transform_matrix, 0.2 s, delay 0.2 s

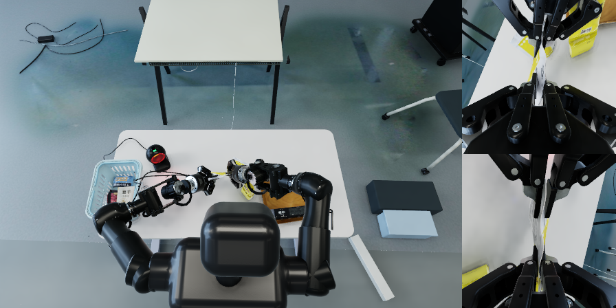R 455 16 158, 39 45 -81, 78 31 54, 5. L 427 73 171, 51 -55 -67, -86 -32 -39, 9. Camera -92 -5 1313, 49 1 -87, 3 -100 0
right matrix: -0.494 0.779 0.385 0.455 0.839 0.311 0.447 0.016 0.229 0.544 -0.807 0.158; gripper: 0.005
left matrix: -0.002 -0.861 0.509 0.427 -0.773 -0.322 -0.547 0.073 0.634 -0.394 -0.665 0.171; gripper: 0.009

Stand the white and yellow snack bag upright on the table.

right matrix: -0.496 0.778 0.387 0.455 0.838 0.311 0.449 0.016 0.229 0.547 -0.806 0.158; gripper: 0.036
left matrix: -0.001 -0.861 0.508 0.426 -0.773 -0.322 -0.547 0.072 0.635 -0.394 -0.665 0.171; gripper: 0.000
